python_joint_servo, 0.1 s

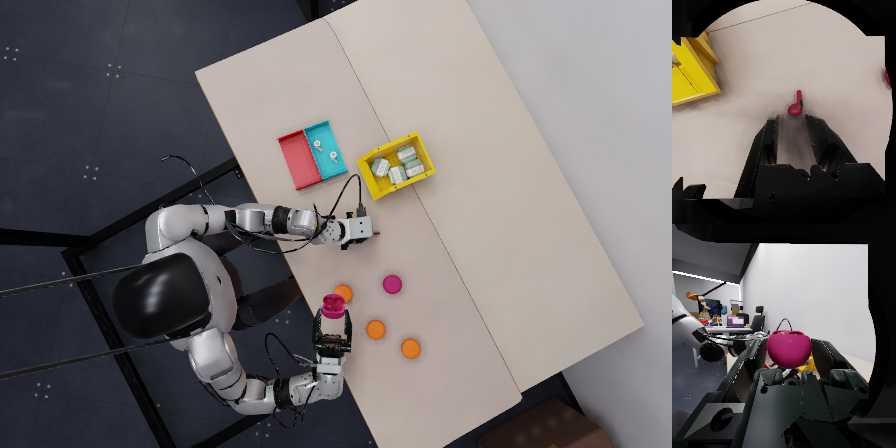R joints 0 -40 -20 -8 61 2 70, 240 -162 215, 43 86 27, 89 -46 4, 49. L joints -56 -3 -16 27 -35 62 27, 389 -26 11, 65 -22 -73, -32 -95 1, 31. Camera 290 -60 1077, 3 8 -100, 92 -40 0
right.servo_j([0.006, -0.703, -0.353, -0.141, 1.059, 0.032, 1.216])
right.gripper.move(0.049)
left.servo_j([-0.969, -0.046, -0.281, 0.470, -0.610, 1.077, 0.479])
left.gripper.move(0.031)

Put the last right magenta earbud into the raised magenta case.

right.gripper.move(0.006)
left.servo_j([-0.972, -0.047, -0.310, 0.471, -0.594, 1.049, 0.462])
left.gripper.move(0.030)
